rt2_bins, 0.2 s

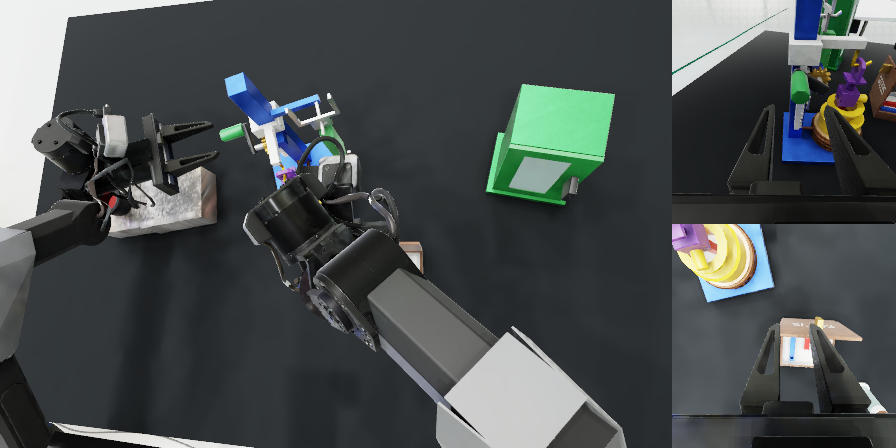R 394 -83 152, 43 6 -90, 8 -100 -3, 22. L 518 140 155, 30 -95 -8, -95 -30 0, 39. Camera 302 -190 703, 17 24 -96, 5 -97 -23

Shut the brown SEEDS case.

0 124 116 121 124 150 121 195 128 128 128 128 128 128 146
